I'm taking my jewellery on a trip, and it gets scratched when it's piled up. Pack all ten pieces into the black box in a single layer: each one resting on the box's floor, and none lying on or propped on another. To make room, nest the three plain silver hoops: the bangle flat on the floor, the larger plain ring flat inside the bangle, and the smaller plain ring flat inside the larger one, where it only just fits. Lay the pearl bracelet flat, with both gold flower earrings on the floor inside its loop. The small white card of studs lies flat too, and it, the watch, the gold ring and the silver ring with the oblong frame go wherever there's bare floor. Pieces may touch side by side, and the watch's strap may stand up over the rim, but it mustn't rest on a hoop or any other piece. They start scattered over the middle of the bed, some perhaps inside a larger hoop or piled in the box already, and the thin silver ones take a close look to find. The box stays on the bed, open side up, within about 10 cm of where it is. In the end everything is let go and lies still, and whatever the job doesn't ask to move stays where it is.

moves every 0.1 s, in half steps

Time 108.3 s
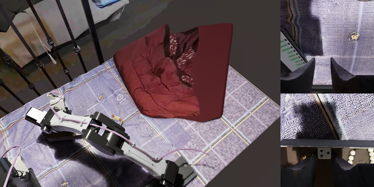C559 R412736349493581559599499514025 L408717269484597519580501559027

R504504498500500497514
R503504500500500497506
R503502500 L518502513503524500500
L535506527504548501500
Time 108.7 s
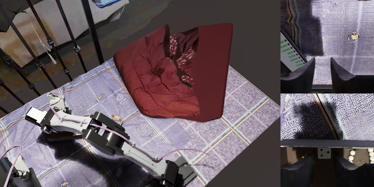C559 R412736349493581559599499514030 L409718270485597520583501556027

R490456503502500507500 L557512541504572501500
R478410509505500516500 L570516550506588499500
R478372509507500520500 L568524549507600500500
R478338509509500522500 L565532544507608500500
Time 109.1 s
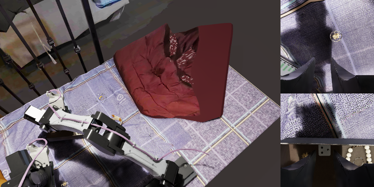C559 R412730349492581559599499514030 L418720277494596528599502516027

R488328506509500522500 L550544530504582498500
R495338504508500519500 L537552521502554497500
R540376513498490506500 L524550508498530496500
R578406526490478497500 L518544499495516494500
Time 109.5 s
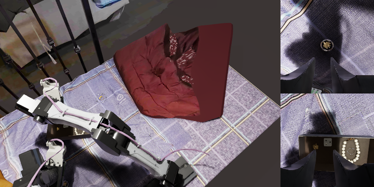C559 R415709350487579560599504515030 L422726281500595532599503490027

R620440543481468488500 L513528500496510495500
R643466550478458483500 L511520498496508495500
R643488546473450482500 L511514498496508495500
R638496536472442481500 L510514500496506495500
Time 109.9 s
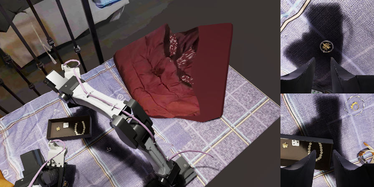C559 R439704362489586550597498526030 L422727281501595532599503488027

R633498533470440483500 L510512500496506495500
R631496532470438483500 L510512500496506495500
R620516528468438483500 L510512500496506495500
R606538525466438485500 L510512500496506495500
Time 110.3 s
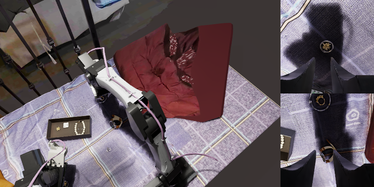C559 R464705371491594533589493545030 L422727281501595532599504488027

R563548510475450494500 L510512500496506495500
R527560500483462500500 L510512500496506495500
R503560490487474500500 L509510502496504495500
R493550482487482500500 L507506500
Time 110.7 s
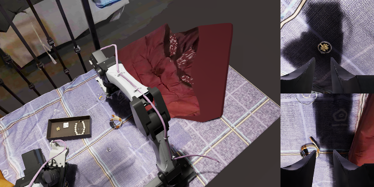C559 R472710375490596527582493557030 L423729281503595530599501486027

R492536484489488502500 L504502501
R491528486490490503500
R491524486490492503500
R491522486490492503500
